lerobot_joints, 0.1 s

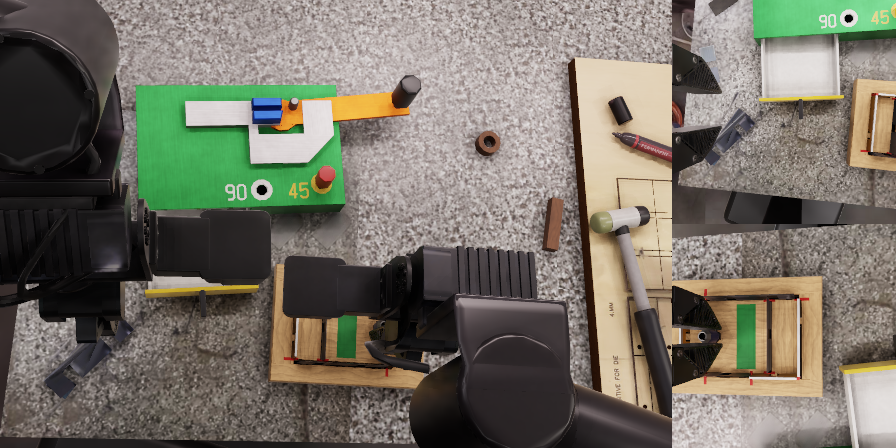R joints -51 -39 90 -128 38 74 84, 297 -102 46, 0 0 -100, 97 26 0, 12. L joints -91 50 -104 -132 127 72 51, 228 158 127, 1 0 -100, -94 -34 0, 30. Camera 142 55 866, 28 -9 -96, 30 -94 18
{"right_j1.pos": -51.0, "right_j2.pos": -39.5, "right_j3.pos": 90.0, "right_j4.pos": -128.2, "right_j5.pos": 38.0, "right_j6.pos": 73.8, "right_j7.pos": 84.1, "right_grip.pos": 12, "left_j1.pos": -91.0, "left_j2.pos": 50.4, "left_j3.pos": -103.8, "left_j4.pos": -132.3, "left_j5.pos": 127.2, "left_j6.pos": 72.1, "left_j7.pos": 50.7, "left_grip.pos": 29}

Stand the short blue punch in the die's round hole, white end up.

{"right_j1.pos": -50.9, "right_j2.pos": -39.6, "right_j3.pos": 90.0, "right_j4.pos": -128.1, "right_j5.pos": 38.1, "right_j6.pos": 73.7, "right_j7.pos": 84.0, "right_grip.pos": 0, "left_j1.pos": -91.0, "left_j2.pos": 50.4, "left_j3.pos": -103.8, "left_j4.pos": -132.3, "left_j5.pos": 127.2, "left_j6.pos": 72.1, "left_j7.pos": 50.7, "left_grip.pos": 30}
